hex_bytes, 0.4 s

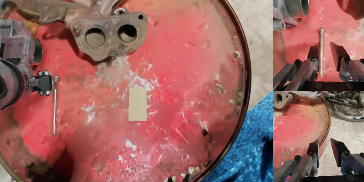R 158 556 285, -57 60 56, 63 -12 77, 23. L -268 634 218, 0 95 31, 100 0 2, 21. Camera 701, -14 94 29, 99 15 0

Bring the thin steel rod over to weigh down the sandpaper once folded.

85570E8928A9792778C7C8397F48D4803729809CE0
